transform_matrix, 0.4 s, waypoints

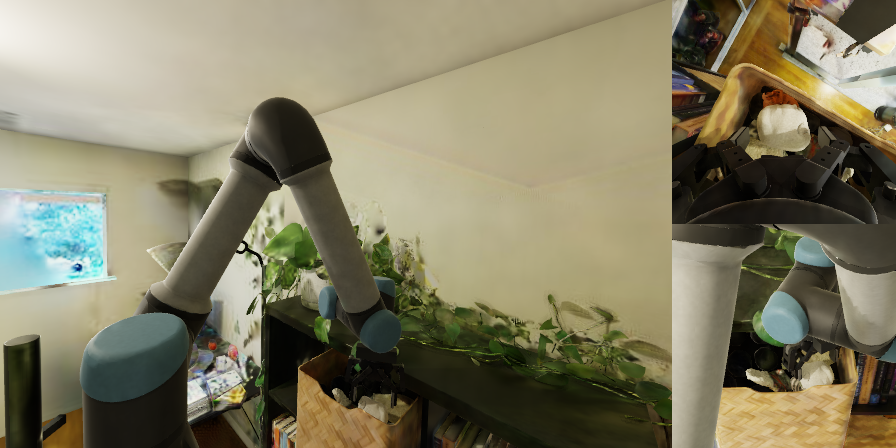R 462 -76 -56, -10 -4 -99, -54 84 2, 85. Camera -78 -440 413, 73 69 -5, 69 -72 3
matrix: -0.836 -0.541 -0.097 0.462 -0.540 0.841 -0.037 -0.076 0.101 0.021 -0.995 -0.056; gripper: 0.085

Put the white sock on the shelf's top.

matrix: -0.834 -0.542 -0.101 0.460 -0.541 0.840 -0.038 -0.077 0.105 0.023 -0.994 -0.092
